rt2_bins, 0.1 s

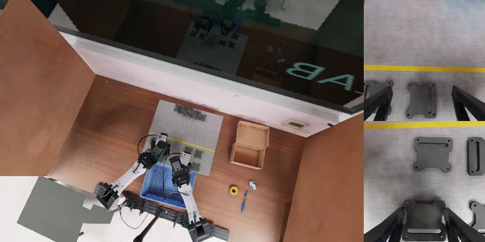R 333 -44 146, 48 4 -88, 3 -100 -3, 49. L 408 106 172, 64 -2 -77, 5 -100 7, 70. Camera 228 -86 1475, 25 10 -96, 31 -95 -1

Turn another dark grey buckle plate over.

0 129 128 126 128 127 128 242 128 128 126 128 128 129 63
